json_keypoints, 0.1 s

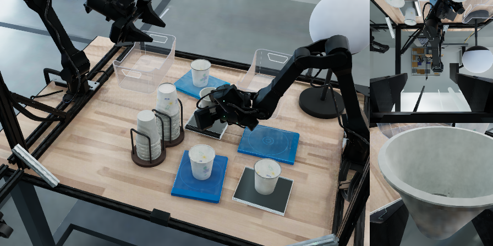R 35 -9 54, 54 70 -47, 79 -62 0, 58. L -60 130 358, -2 -94 -34, 100 -2 0, 79. Camera -977 -293 917, 70 26 -66, 34 -94 0
{"right": {"points": [-29.8, -92.1, 109.9, 4.7, 15.4, 53.7, 66.2, -32.7, 53.7]}, "left": {"points": [-57.6, 242.8, 399.0, -10.3, 129.1, 358.1, -109.3, 131.1, 357.7]}}

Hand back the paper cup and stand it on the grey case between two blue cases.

{"right": {"points": [-29.1, -93.0, 103.8, 6.4, 13.9, 47.7, 66.0, -32.7, 47.6]}, "left": {"points": [-57.7, 242.8, 399.1, -9.9, 129.0, 358.3, -109.7, 131.1, 357.7]}}
